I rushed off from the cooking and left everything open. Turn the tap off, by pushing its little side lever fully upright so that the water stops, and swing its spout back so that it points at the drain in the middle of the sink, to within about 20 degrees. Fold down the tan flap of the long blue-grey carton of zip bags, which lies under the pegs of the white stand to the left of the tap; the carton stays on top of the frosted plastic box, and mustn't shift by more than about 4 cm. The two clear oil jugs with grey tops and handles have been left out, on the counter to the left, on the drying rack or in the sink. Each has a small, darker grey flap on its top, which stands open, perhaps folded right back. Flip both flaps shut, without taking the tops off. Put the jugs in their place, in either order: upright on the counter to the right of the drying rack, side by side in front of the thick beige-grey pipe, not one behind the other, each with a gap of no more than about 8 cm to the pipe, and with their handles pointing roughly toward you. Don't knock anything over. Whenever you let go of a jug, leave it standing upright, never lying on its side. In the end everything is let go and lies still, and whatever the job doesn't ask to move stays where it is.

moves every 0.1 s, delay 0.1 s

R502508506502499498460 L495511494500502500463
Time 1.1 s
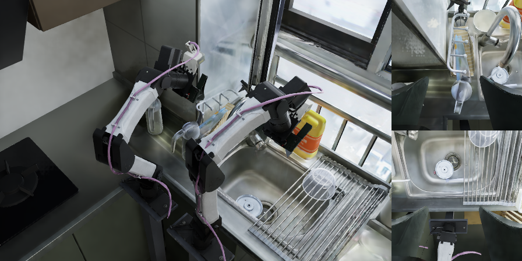C546 R560708436534588533570500429087 L495706499558554561572502430087

R503515512503499497460 L489522489499503500463
R502526521506497495460 L482536480499507500480
R500531528509496492460 L479542475500510500500
R499537532510496491460 L479549469500513500500
R498541534511496492481 L480552467500516499500
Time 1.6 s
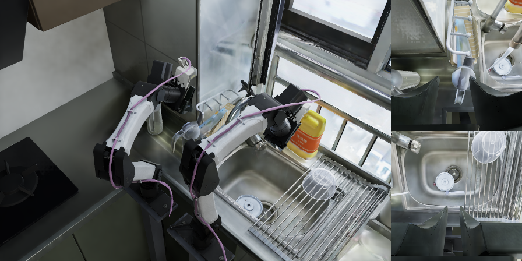C546 R565719445540582542574499432010 L487721493557558558571500430050

R499544534511497492500 L483549468500517499500
R499545533511497493500 L487544471502518499500
R499543533511497493500 L494531477504518498500
R501542532510497493500 L497521483506516497500
R501540531510497494500 L500512489508514497500
